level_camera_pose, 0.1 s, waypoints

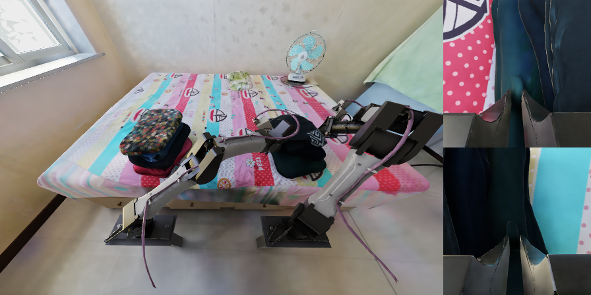R 506 456 508, -39 59 71, 89 44 12, 11. L 270 480 476, 24 50 83, 82 -56 11, 11. Camera 567, 0 75 67, 100 0 0
R626614377461559571589544512011 L568620369524550583582444511011

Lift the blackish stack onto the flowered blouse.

R627616377462560570589544510000 L568618370523547585580441511000
